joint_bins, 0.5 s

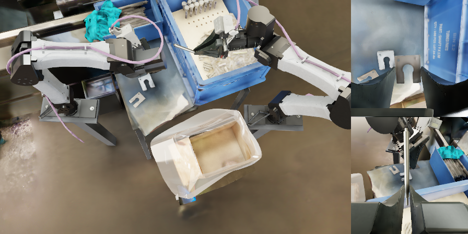R joints 46 62 42 8 -50 -16, 134 -79 251, -13 98 -13, 98 14 12, 8. L joints -80 91 74 -61 -39 -104, 138 89 146, 65 -4 -76, 35 -87 35, 48. Camera -294 -30 1024, 26 1 -97, 4 -100 0

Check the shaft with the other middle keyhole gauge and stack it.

128 128 128 128 128 128 0 122 164 129 119 139 122 10
